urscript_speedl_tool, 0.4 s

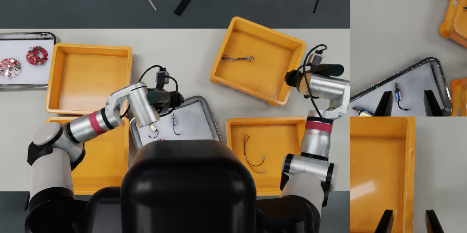R 489 891 288, 16 91 39, 93 0 -38, 41. L -13 865 199, 33 91 26, 94 -34 3, 40. Camera 998, 0 99 15, 100 0 0

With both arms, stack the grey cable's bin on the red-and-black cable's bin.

speedl(in_tool([-0.029, -0.002, 0.074, 0.00, -0.20, 0.02]), a=5) # right
rq_move(99) # right
speedl(in_tool([0.000, 0.000, 0.000, 0.00, 0.00, 0.00]), a=5) # left
rq_move(98) # left
